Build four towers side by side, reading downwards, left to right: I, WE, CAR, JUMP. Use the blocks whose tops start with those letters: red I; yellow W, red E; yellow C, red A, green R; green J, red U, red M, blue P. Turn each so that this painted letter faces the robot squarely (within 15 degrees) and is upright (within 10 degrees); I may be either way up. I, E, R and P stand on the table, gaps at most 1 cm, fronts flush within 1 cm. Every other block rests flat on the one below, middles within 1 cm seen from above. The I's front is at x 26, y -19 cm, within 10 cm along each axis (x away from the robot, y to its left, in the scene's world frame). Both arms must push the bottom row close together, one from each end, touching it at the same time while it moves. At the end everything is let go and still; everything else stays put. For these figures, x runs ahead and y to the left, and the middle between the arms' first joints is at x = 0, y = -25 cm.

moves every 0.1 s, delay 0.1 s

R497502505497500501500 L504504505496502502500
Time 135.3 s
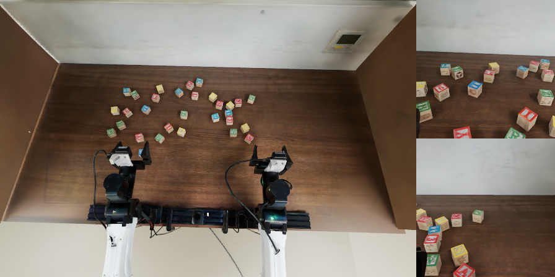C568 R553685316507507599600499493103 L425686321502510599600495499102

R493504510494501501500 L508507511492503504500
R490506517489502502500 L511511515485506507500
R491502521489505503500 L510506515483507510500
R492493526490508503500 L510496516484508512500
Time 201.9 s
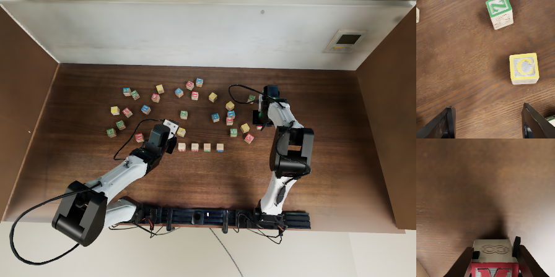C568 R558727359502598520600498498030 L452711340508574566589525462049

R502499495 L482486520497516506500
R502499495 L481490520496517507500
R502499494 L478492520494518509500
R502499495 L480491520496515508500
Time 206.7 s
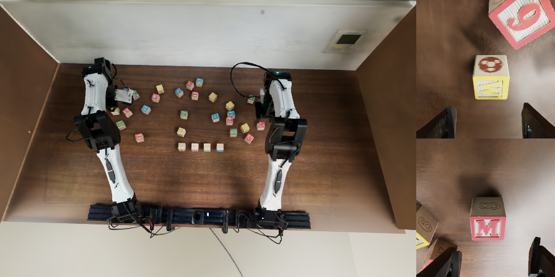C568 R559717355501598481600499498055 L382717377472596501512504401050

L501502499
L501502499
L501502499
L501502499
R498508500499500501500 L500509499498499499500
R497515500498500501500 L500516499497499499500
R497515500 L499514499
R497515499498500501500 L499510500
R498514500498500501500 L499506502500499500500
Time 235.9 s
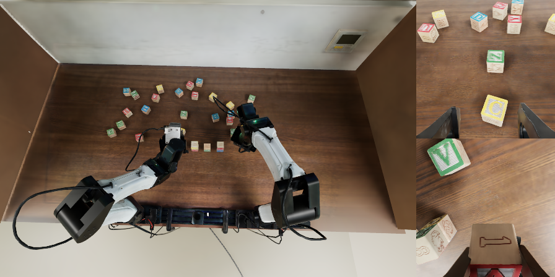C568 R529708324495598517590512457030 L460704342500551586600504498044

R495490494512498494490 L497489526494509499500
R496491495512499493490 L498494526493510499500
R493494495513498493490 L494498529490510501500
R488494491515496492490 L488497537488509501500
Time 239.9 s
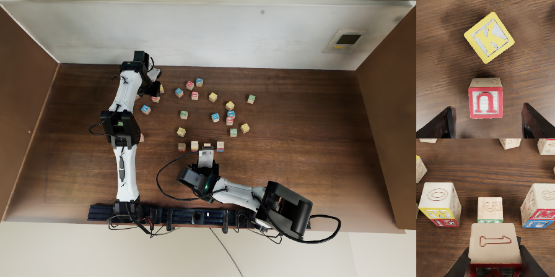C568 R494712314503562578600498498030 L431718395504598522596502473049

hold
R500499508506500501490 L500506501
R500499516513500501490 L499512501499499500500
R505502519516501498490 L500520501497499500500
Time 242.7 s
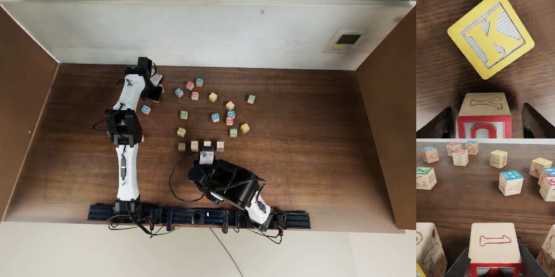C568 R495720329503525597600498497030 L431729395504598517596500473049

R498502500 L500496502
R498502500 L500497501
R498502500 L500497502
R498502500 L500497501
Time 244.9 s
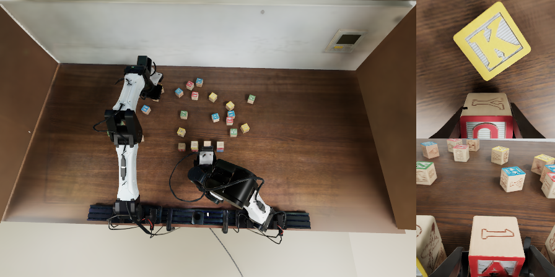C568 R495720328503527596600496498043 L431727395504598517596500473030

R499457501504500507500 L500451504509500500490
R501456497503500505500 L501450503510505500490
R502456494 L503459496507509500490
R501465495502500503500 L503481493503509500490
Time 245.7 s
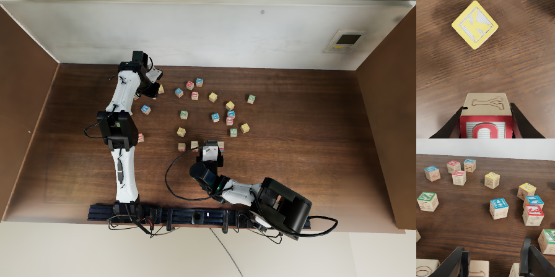C568 R501699326502529596600499498043 L432716390506598520591503458030

R535501496489499506500 L506494491502519499490
R542502495487499507500 L506496489502520499490
R525500496491498508500 L505498491501515498490
R522503497491496508500 L505499490501515498490
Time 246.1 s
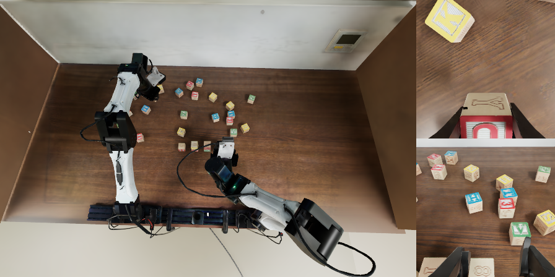C568 R514697325502539592600503496043 L433715388509598519582503443030

R528510496487496505500 L505500489501516499490
R537509496486496505500 L506500488501518499490
R521506496491495505500 L505498492501514498490
R518507497490493504500 L505499492501515498490
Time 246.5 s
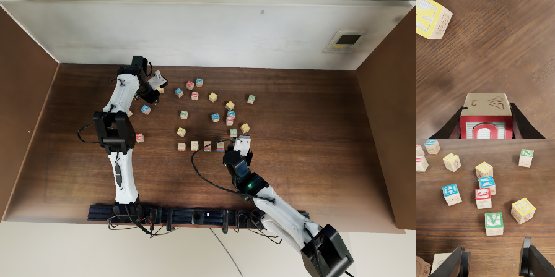C568 R526698325501550587599509493043 L434716384512598517573503432030

R525512496487492503500 L506500489501516498490
R533509498486493504500 L506501486501518499490
R515500500492491505500 L505499491501514498490
R511496503492489506500 L506499490501516498490
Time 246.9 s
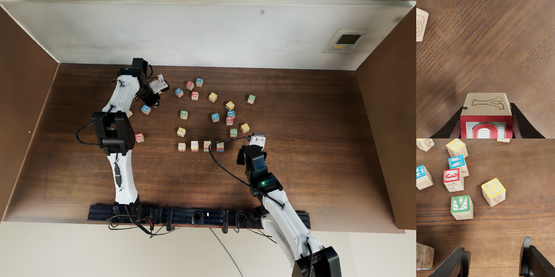C568 R539704323501564577599510490043 L434717381514598514563503422030

R518494505490490506500 L507501487501519498490
R519495505491492505500 L506502486501518498490
R513495506492490505500 L507502486501522498490
R511497504492490505500 L508503485501525499490
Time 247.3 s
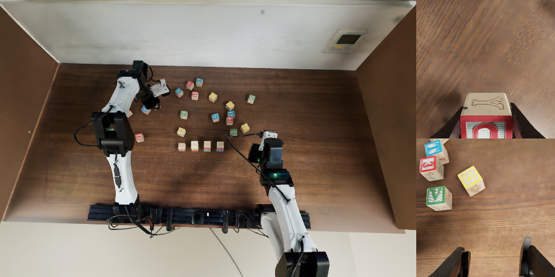C568 R548705323496574567599514490043 L435718378515598511549502413030

R506493506496492503500 L509505482501528499490
R498491506500492502500 L510506480500529499490
R494491505502494501500 L512507481500530498490
R496492504502496501500 L512508481500531498490
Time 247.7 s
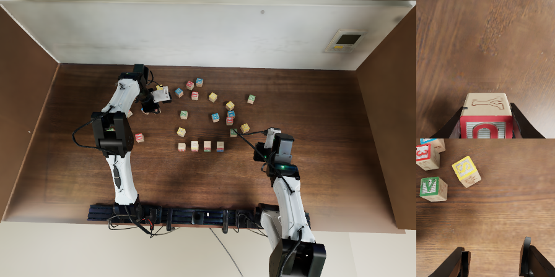C568 R550705323490577563599516495043 L435721373516598506525502403030

R498493503502498501500 L511510482500527498490
R499493503 L512509484500523498490
R499494503 L512507487500517497490
R500496502 L512506492501512497490
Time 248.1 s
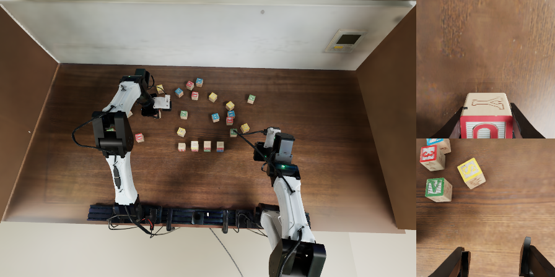C568 R550704324489576563598517497043 L435725368517599500504500400030

R500498501 L511506495500508497490
L510507496500505497490
L510509496499504497490
L510512495498503497490
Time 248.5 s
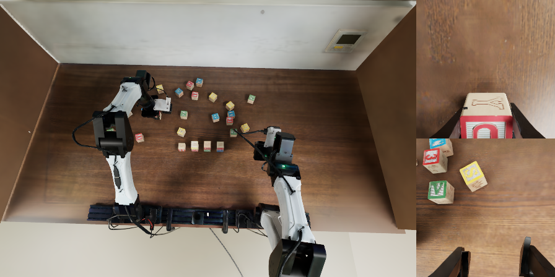C568 R549704324488576564598517497043 L436726368517599501499501400030

L510512494497502497490
L510512494497502497490
L510512494497502497490
L510512494497502497490
L510512494497502497490
L510512494497502497490
L509512494497502498490
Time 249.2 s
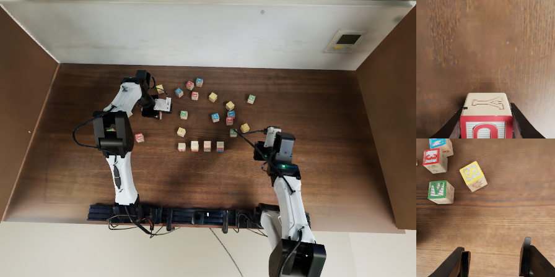C568 R549704324488576564598517497043 L437726368518598501498501400030

L505510495497501498490
L502508496
L500505498
L499502499
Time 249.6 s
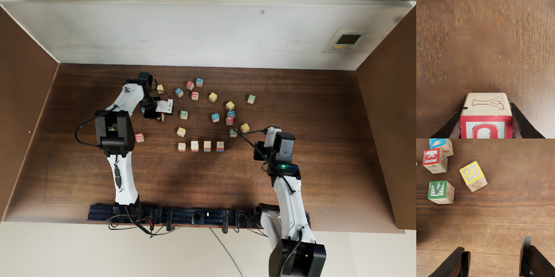C568 R549704324488576564598517497043 L438728367520598498497499400030

hold
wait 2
L499501500500500500527
L499502500500500501527
L499490500502500501516
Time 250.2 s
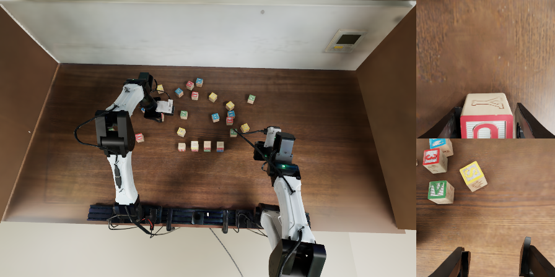C568 R549704324488576564598517497043 L438729367520598498497499400055

L499479501504500501500
L499475502505500501500
L499468503506500501500
L499463505508500501500
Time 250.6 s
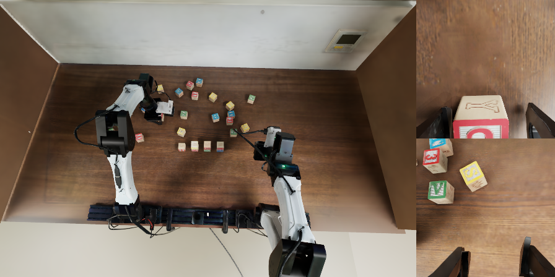C568 R549704324488576564598517497043 L438729366520598498497498400056

L499461505508500501500
L499463504507500501500
L499467503507500501500
L499468504507500501500
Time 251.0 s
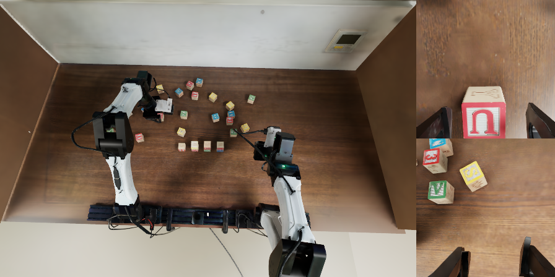C568 R549704324488576564598517497043 L438724367520598500497501400056

L499467504507500501500
L499468503507500501500
L498472504506500501500
L497474504506500501500
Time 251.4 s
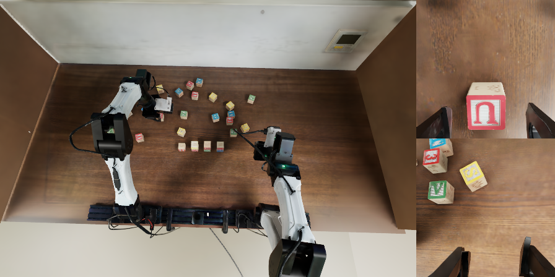C568 R549704324488576564598517497043 L438721367520598503497503400056

L498477504501481499500
L498477504496461498500
L499477504492445497500
L499477504491436496500
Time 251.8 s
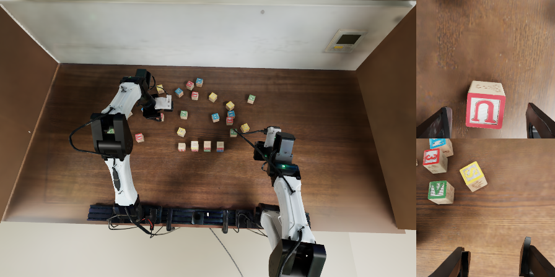C568 R549704324488576564598517497043 L439721366520598502521497402056

L499477506491431496500
L499477506490429495500
L498477504489428495500
L497477504489428495500
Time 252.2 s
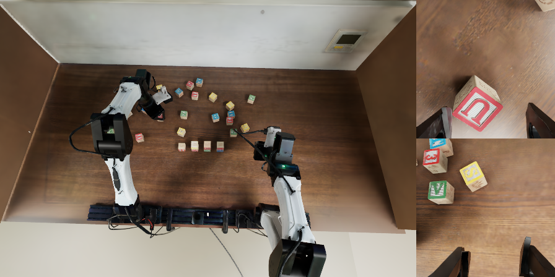C568 R549704324488576564598517497043 L440721367521598501575484436056

L496478504488427496500
L496477504488427496500
L495477505488427496500
L495477504488427496500
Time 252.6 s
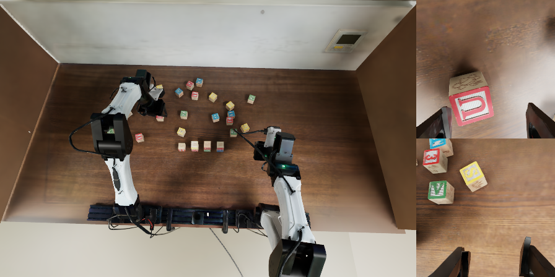C568 R549704324488576564598517497043 L440721367523597500597477500056

L494477504488427496500
L494477503488427496500
L494477504488427497500
L494477505488427497500
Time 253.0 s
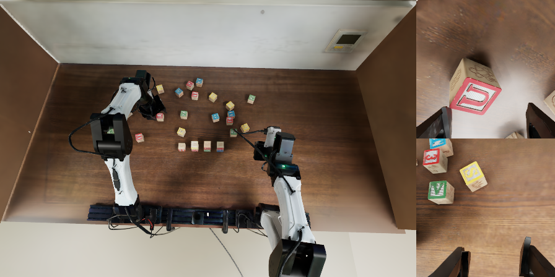C568 R549704324488576564598517497043 L440721367524597499575482564056

L493477506488427497500
L494477505488427497500
L494477505492446498500
L494477505497465499500
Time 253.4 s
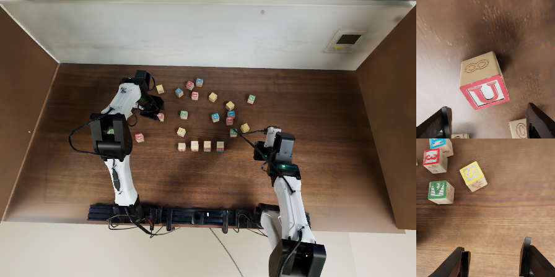C568 R549704324488576564598517497043 L440721367526597500521495598056

L494478505501481500500
L493478505503489501500
L493478505504492502500
L493478505505494502500
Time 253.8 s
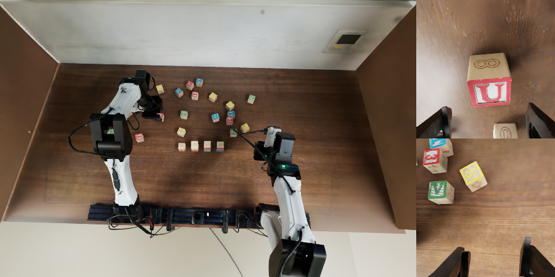C568 R549704324488576564598517497043 L440720367526596500507497600056

L494480505505496502500
L495488503503498502500
L496497501
L497501501
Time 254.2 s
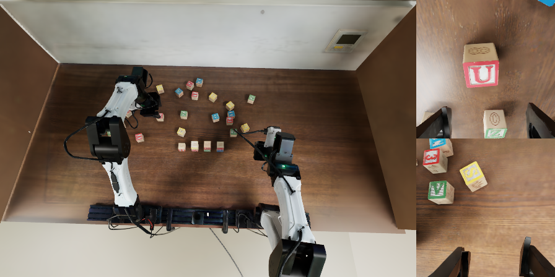C568 R549704324488576564598517497043 L439715368526596506504493600056

L497501501
L498501501
hold
hold
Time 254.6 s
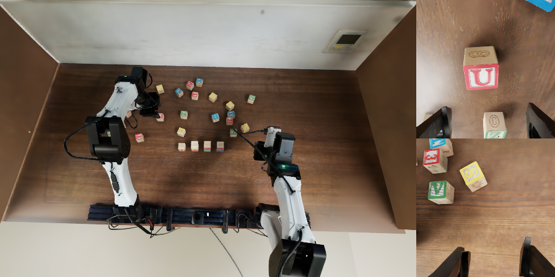C568 R549704324488576564598517497043 L439715368525597506503493600056

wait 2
L499507501499501500500
L498513500498501500500
L497520499497501500500
L496526498495501500500
L498531497494501500500
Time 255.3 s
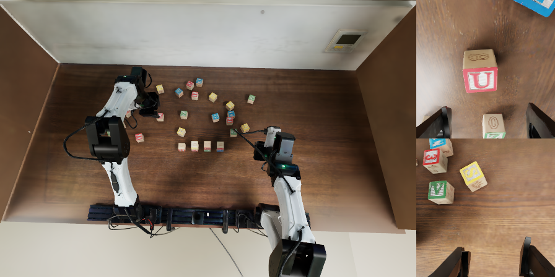C568 R549704324488576564598517497043 L438716369525597506503493600056

L499531497494501500500
L500527497495501500500
L500522497496502500500
L500522496496502500500
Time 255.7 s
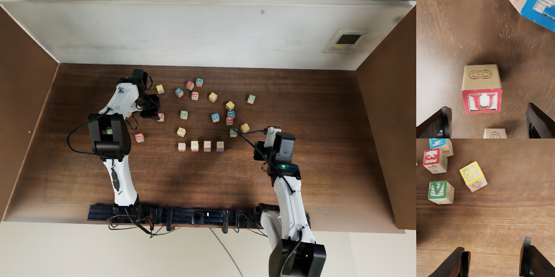C568 R549704324488576564598517497043 L437721369525597503503497600056

L500523497496501500500
L500524496495501500500
L500522495495501500500
L500519496496501500500
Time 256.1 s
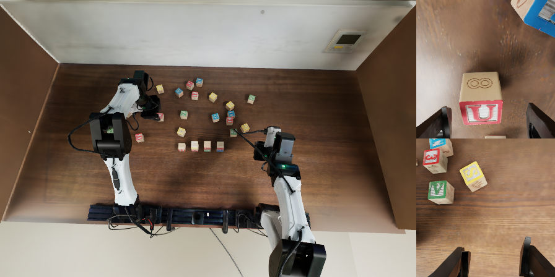C568 R549704324488576564598517497043 L437724369525597501503498600056

L500517497497501500500
L501516497497501500500
L501516496496501500500
L501516496496501499500
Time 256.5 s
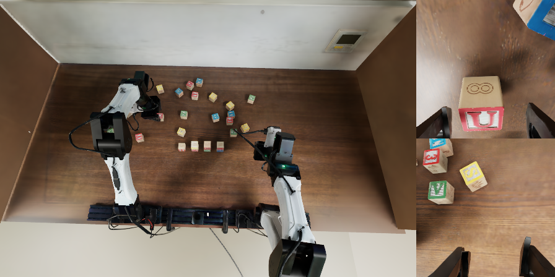C568 R549704324488576564598517497043 L437725369525597501503498600056

L501515496497501499500
L501513497497501499500
L501513496497501499500
L501511497
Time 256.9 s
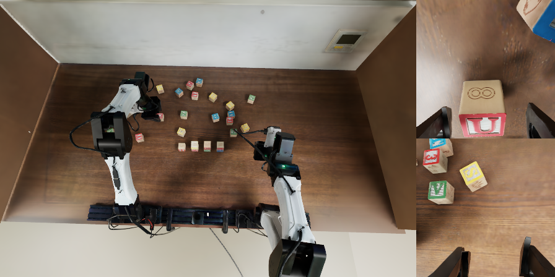C568 R549704324488576564598517497043 L437727368525597499503500600056

L501507498
L500503499
hold
hold
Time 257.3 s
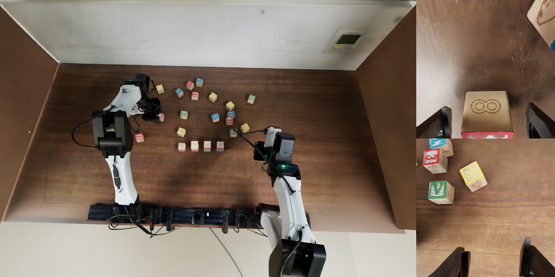C568 R549704324488576564598517497043 L437728368525597498504501600056

hold
hold
L501501499500500500465
L501501499500500500465
L501501498499500500484
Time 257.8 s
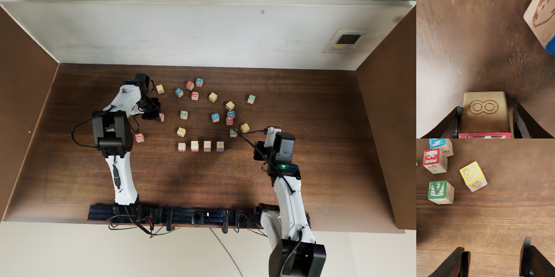C568 R549704324488576564598517497043 L437728368525597499504500600030

L501501497499500500491
L501501497499500500491
L501501498499500500491
L501490498501500500490
L501480498502500500490
L501465499506500500490
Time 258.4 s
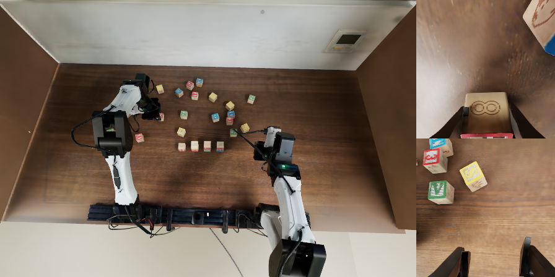C568 R549704324488576564598517497043 L437728368525597498504501600030

L501449500509500500490
L508441498512504503490
L515440495514509506490
L524452486514514510490
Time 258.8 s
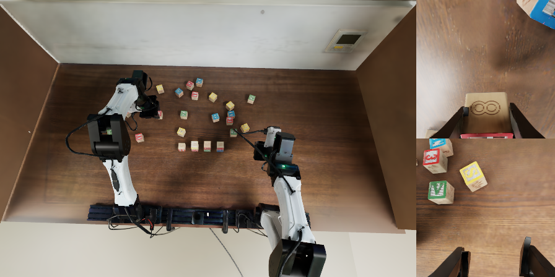C568 R549704324488576564598517497043 L438716367524597505506494600030

L532463480514518513490
L533471478515520515490
L531473479516520516490
L528474479517519517490
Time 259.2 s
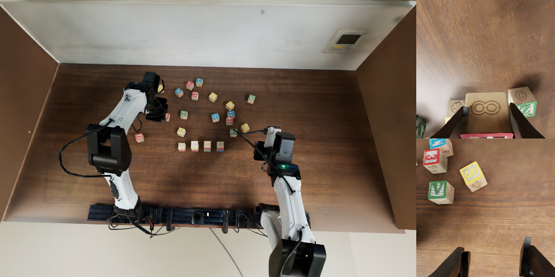C568 R549704324488576564598517497043 L450710358515598511527485595030

L528475480517519517490
L528477480517519517490
L528478481517519517490
L527479480518519517490
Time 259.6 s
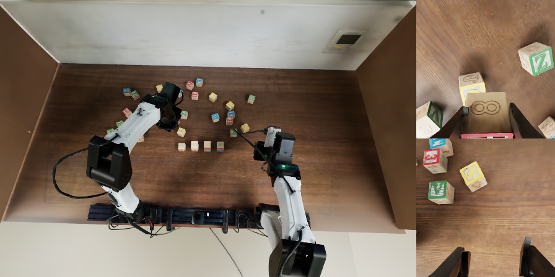C568 R549704324488576564598517497043 L462708349505597522551478583030

L527478481518519516490
L527478481519518516490
L527479482519518516490
L527480482519518516490
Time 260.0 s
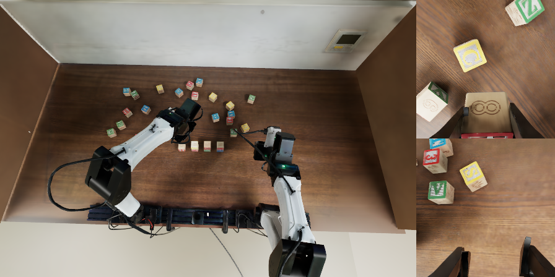C568 R549704324488576564598517497043 L474706340498594535571476566030

L527480483519518516490
L528480483519518515490
L529479483520517515490
L517479491516511510490
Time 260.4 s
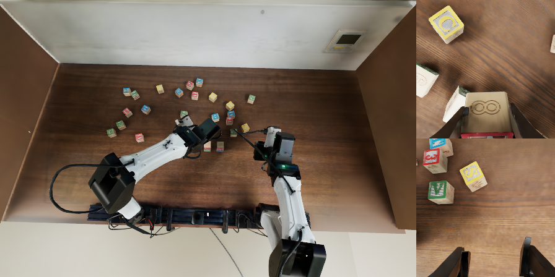C568 R549704324488576564598517497043 L485706331495587549587480545030

L517480492516511510490
L521483489517513511490
L530485482518517513490
L531488481517518514490
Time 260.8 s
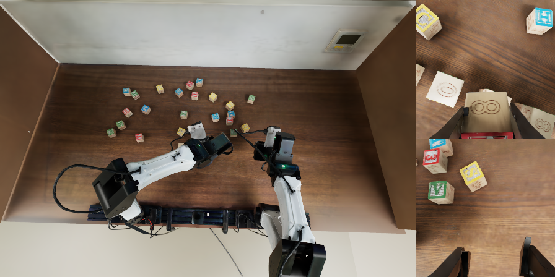C568 R549704324488576564598517497043 L494703325497580560595483528030

L518491490514512512490
L515493493513510511490
L515492493513509510490
L517493491512510509490
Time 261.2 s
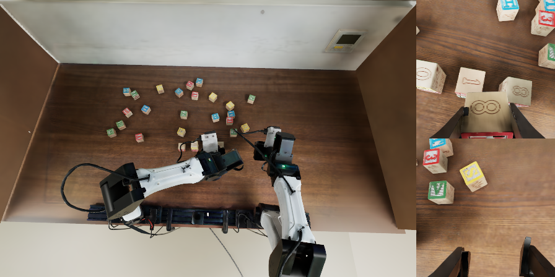C568 R549704324488576564598517497043 L501703320498573568599491513030

L515492493511508508490
L511493496510506507490
L510494497509505505490
L510493498508505504490
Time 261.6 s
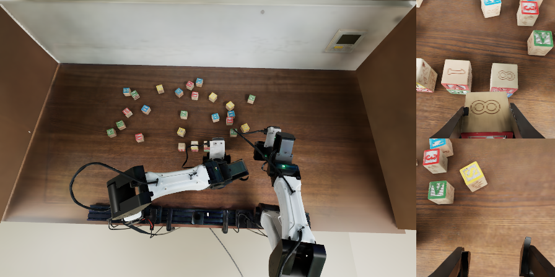C568 R549704324488576564598517497043 L505705317499569572600497504030

L509493497507504503490
L508494497507504504490
L509495497507504503490
L509494497507504503490
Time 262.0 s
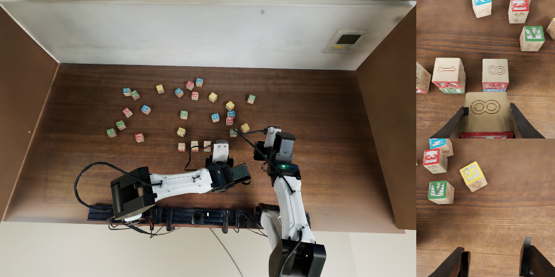C568 R549704324488576564598517497043 L507705315501567574600500499030

L506493498506503502490
L503493500506501502490
L502492501505500501490
L501493501505500501490
